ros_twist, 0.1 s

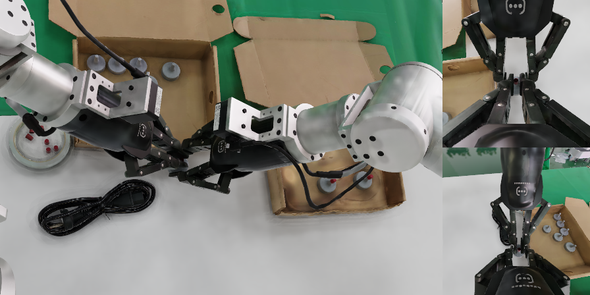R 357 40 79, 10 48 -87, 98 -20 0, 32. L 359 51 107, -13 -69 -71, -98 19 -1, 9. Camera 141 210 865, 28 -28 -92, -11 -96 26

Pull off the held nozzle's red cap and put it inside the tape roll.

right_twist: {linear: {x: 0.004, y: 0.003, z: 0.004}, angular: {x: 0.00, y: 0.00, z: 0.00}}
right_gripper: {position: 0.000}
left_twist: {linear: {x: 0.005, y: 0.004, z: 0.045}, angular: {x: 0.00, y: 0.00, z: 0.00}}
left_gripper: {position: 0.000}
